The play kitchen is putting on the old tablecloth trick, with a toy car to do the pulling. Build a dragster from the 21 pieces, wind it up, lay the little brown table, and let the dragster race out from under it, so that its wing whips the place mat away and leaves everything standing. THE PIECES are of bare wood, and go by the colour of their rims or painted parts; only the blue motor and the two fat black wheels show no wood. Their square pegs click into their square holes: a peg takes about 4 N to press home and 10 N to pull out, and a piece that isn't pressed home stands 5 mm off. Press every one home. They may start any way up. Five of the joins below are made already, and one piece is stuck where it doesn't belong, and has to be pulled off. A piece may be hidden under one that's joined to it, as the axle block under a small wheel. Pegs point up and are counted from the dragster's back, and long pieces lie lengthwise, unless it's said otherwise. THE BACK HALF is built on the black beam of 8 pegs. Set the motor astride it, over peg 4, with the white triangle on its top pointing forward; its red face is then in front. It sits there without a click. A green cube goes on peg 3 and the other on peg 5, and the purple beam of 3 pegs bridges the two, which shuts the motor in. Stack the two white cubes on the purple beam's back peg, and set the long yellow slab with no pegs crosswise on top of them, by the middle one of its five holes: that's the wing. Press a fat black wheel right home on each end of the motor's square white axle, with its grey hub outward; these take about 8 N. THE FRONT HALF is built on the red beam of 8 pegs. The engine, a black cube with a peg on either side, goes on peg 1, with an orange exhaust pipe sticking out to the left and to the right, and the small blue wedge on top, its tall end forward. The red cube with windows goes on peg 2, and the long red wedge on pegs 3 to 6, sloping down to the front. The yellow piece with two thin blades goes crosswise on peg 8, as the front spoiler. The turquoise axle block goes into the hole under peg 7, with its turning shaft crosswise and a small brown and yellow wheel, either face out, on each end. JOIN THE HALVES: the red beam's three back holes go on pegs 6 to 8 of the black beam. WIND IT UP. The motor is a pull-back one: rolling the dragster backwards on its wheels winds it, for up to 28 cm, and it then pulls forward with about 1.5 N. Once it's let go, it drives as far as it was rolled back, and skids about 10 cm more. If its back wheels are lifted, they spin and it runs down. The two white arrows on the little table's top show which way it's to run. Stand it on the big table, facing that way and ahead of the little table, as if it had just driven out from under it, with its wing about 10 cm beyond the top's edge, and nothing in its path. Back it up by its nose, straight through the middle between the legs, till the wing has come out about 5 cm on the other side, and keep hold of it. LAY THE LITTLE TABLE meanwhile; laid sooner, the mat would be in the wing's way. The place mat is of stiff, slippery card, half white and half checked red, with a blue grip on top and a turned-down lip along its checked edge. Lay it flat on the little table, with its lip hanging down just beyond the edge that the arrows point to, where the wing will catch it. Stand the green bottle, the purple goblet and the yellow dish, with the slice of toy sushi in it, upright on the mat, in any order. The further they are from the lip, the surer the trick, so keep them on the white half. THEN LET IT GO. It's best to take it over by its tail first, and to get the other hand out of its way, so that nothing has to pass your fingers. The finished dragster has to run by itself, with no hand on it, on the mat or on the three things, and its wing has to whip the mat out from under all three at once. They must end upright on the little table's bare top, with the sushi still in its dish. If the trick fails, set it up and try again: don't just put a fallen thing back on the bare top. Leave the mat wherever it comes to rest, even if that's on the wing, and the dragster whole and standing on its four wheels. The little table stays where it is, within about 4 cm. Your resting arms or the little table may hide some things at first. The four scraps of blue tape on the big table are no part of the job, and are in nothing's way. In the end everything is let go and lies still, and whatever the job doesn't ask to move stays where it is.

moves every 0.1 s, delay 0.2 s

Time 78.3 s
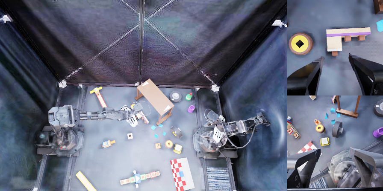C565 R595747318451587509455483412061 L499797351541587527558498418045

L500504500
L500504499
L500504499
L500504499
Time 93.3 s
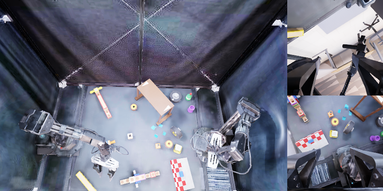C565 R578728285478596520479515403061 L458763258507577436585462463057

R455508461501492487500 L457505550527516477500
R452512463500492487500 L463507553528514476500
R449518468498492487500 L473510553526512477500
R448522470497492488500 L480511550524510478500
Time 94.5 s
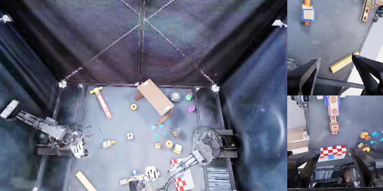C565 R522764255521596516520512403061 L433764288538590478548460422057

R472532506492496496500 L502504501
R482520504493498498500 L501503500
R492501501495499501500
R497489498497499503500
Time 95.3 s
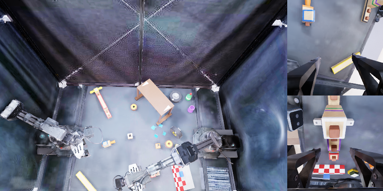C565 R507789257533594509527499404061 L434765288538590479547462421057

R501480499498500503500
R500484499
R500490500
R500494500
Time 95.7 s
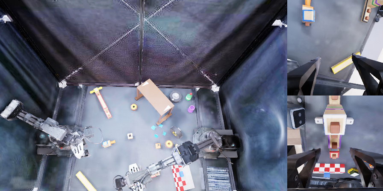C565 R507787257531595508527499404061 L434765288538590479547462421057

R500497500
hold
hold
hold
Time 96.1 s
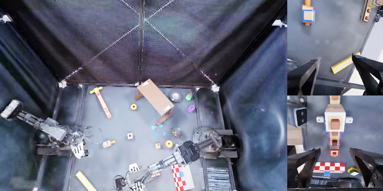C565 R507784257530595507528498404061 L434765288538590479547462421057

hold
R500504500
R501506501
R503512501
R504517502
R505521503501501500500
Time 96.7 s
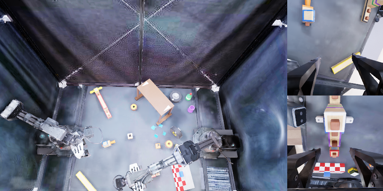C565 R508787257531595507527498404061 L434765288538590479547462421057

R505524503
R505522503
R504518502
R502511501
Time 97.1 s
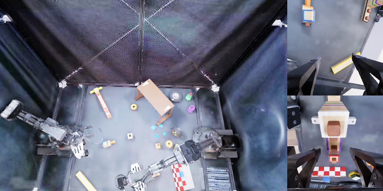C565 R510794258531595507527498404061 L434765288538590479547462421057

R501505500
hold
hold
hold
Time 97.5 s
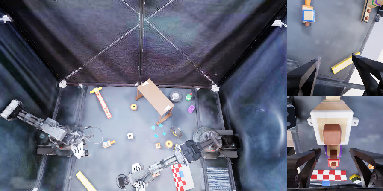C565 R510797259531595507527498404061 L434765288538590479547462421057

hold
R500500500500500500460
R501500500500500499460
R501500500500500499470
R500501500500500500487
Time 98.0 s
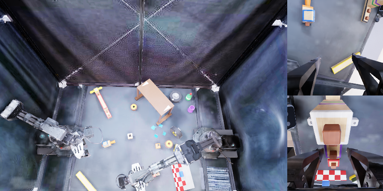C565 R510797259531595507527499404039 L434765288538590479547462421057

R500501500500500500488
R500500500500500500488
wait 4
R500497500
R500493500
R499484500500502500490
R497475501500504500490
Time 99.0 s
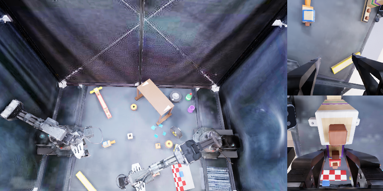C565 R511797259531595507527499404031 L434765288538590479547462421057

R492469506499516502490
R488467511499528502490
R484466519499540503490
R481466525499547503490
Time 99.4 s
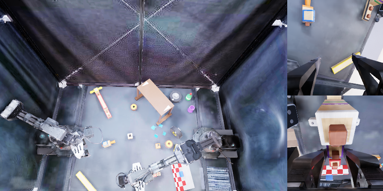C565 R511791259533594505516500401031 L434765288538590479547462421057

R481469526499550503490 L502499500501502500500
R482472526499551503490 L502499500502503500500
R484479525499551502490 L510498499509515499500
R486486525499550502490 L518494499515526497500
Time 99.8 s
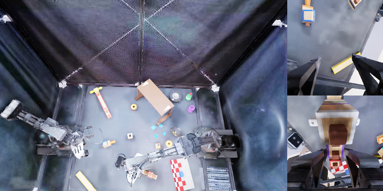C565 R506782268529595488458501409031 L434765287537590480547462420057

R487493526499550502490 L527494497520538496500
R488497527499550502490 L533494495523545496500
R489504528499550501490 L537496494525549498500
R490510530500551501490 L539498493525550498500
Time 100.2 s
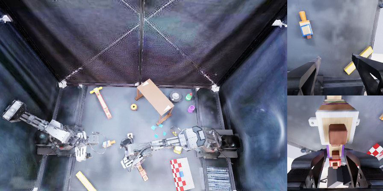C565 R503778277515596475412501452031 L439765286533593485513480403057

R491515531500551501490 L539502492524551500500
R492519531500550501490 L540504492523551501500
R493523531500547502490 L540507492521551502500
R495526529500543502490 L540509491520552503500
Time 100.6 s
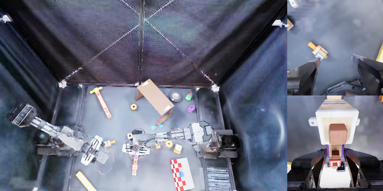C565 R501783286496596472401500514031 L451768284527596497451511414057

R497525521501530501490 L540512491520552504500
R498525514501518501490 L540514490519552505500
R499522507500507500490 L539518490518552507500
R499519504 L538520491517552508500
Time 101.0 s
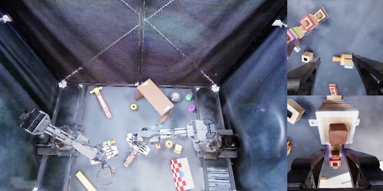C565 R500791294482596477418499558031 L463774283521597508408523469057

R500517504 L536523492516550509500
R501516503 L534524492514548509500
R502514503 L526521494510536507500
R501511502 L519517497506524504500
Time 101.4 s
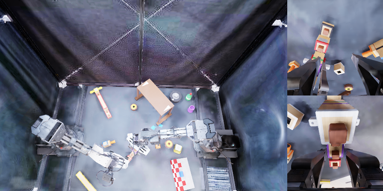C565 R500794294480595478421497561031 L477786282516597519411506545057

R502511503 L511506498502512501500
R502511503 L506498498500505499500
R502511503 L504493499
R501508502 L503492500
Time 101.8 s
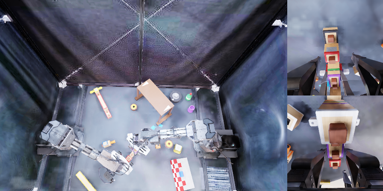C565 R500795294480596478421497561031 L482792282515596522422498563057

R500505501 L503491500
L502491499
L502492500
L501492499
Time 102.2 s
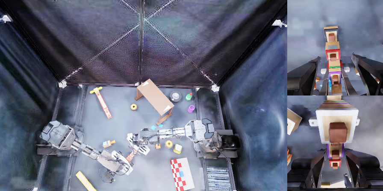C565 R500797295482596478421499561031 L482792282516596522423498563057

L501493500
L500496500
hold
hold
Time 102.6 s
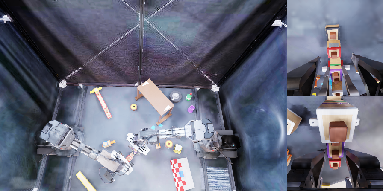C565 R500797295482596478421499561031 L483790281517596521423500563057

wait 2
L502502502501499500500
L505504503501498500500
L508511506501497501500
L509519509502497501500
L507527510502497502500
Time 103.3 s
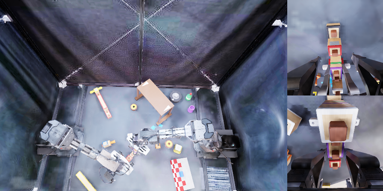C565 R500797295482596478421499561031 L483790281518596521422500563057

L505530508
L503528506
L500526506
L498519504
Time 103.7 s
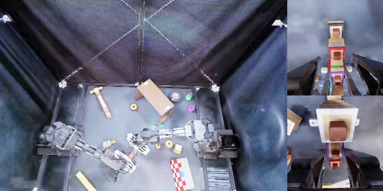C565 R500797295482596478421499561031 L487796284517596522421500561057

L496514504
L495510503
L495509503
L495509503
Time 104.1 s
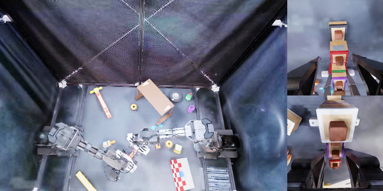C565 R500797295482596478421499561031 L488799284517596522421500561057

L495510503
L496507502501500501461
L498504501500500501461
L499502501500500500474
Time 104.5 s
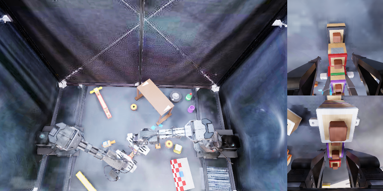C565 R500797295482596478421499561031 L487801285516596523420499561051

L500501501500500500488
L500501501500500500489
L500501501500500500489
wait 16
R504506500501500498490
R508512502501500496490
R511517502501500495490 L500500501
R513523502502499493490
R512521502502499494490 L500495500
R512519502502499494490 L500490500
R512519502502499494490 L500485500
R512519502502499494490 L500480500
R513520501501499494490 L501475499
